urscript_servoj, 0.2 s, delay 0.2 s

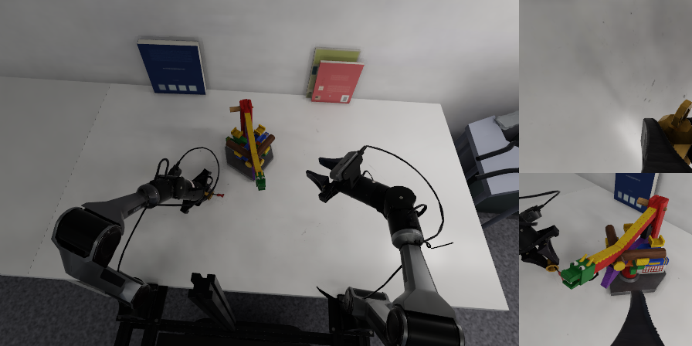R joints -7 65 -44 75 53 -97, 296 -162 277, 60 71 -37, 77 -63 4, 46. L joints -21 92 -44 -16 20 -66, 315 155 63, 38 -25 -89, 76 -46 46, 23. Camera -125 -22 948, 51 1 -86, 5 -100 2
servoj([-0.1234, 1.1275, -0.7690, 1.3031, 0.9174, -1.6957]) # right
rq_move(137) # right
servoj([-0.3596, 1.5990, -0.7602, -0.2766, 0.3442, -1.1540]) # left
rq_move(196) # left

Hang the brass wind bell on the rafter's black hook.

servoj([-0.5028, 1.6228, -0.7025, 0.0493, 0.0164, -0.9929]) # left
rq_move(255) # left
